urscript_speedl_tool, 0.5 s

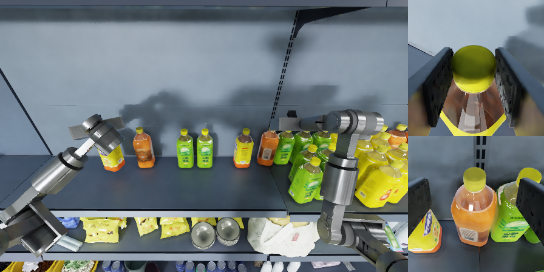R 332 382 652, 0 53 85, 100 0 0, 65. L -439 411 654, -41 54 74, 87 1 49, 30. Base. Head 0 34. Camera 653, 0 56 83, 100 0 0

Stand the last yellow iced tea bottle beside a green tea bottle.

speedl(in_tool([0.000, 0.000, 0.000, 0.00, 0.00, 0.00]), a=5) # right
rq_move(77) # right
speedl(in_tool([-0.093, 0.074, -0.144, -0.31, 0.01, 0.20]), a=5) # left
rq_move(255) # left
set_base([0.000, 0.000, 0.000])
set_head([0.00, 0.00])
